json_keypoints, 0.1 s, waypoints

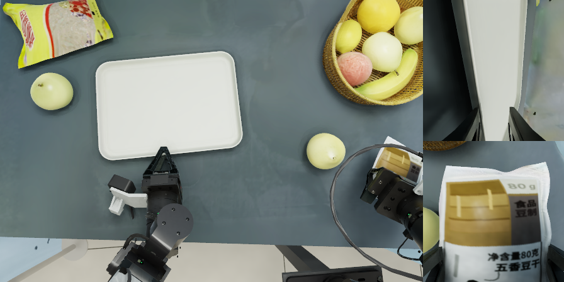R 217 -326 111, 40 -20 -90, -49 -87 -2, 90. L 302 103 49, 88 -2 -47, 47 -1 88, 27. Camera 270 20 703, 9 -2 -100, -7 -100 2
{"right": {"points": [169.8, -301.6, 218.6, 244.2, -278.1, 112.2, 190.6, -373.8, 110.1]}, "left": {"points": [196.7, 105.4, 106.1, 313.7, 103.1, 70.3, 291.2, 103.5, 28.5]}}

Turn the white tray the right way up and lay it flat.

{"right": {"points": [168.3, -257.6, 240.1, 238.9, -241.6, 131.1, 181.8, -329.1, 131.2]}, "left": {"points": [170.6, 108.3, 112.6, 285.9, 102.8, 71.1, 259.2, 108.3, 27.7]}}
